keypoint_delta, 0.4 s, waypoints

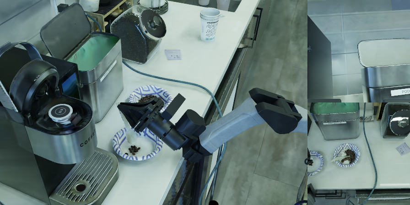R -92 646 757, -76 -50 42, 44 9 89, 7. Camera 790, 0 64 77, 100 0 0

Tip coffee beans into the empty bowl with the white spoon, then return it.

R498470503504499509498499496
